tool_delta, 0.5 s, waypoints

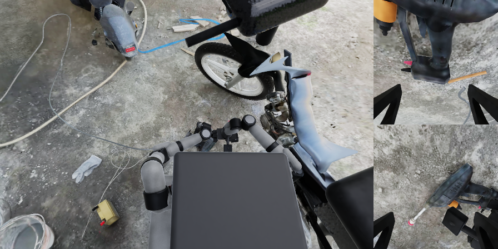R 218 1118 509, 0 100 -1, -100 0 0, 89. L 74 1263 616, -25 96 8, -28 0 -96, 76. Camera 1407, 0 88 48, 100 0 0

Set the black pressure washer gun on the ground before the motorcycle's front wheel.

done
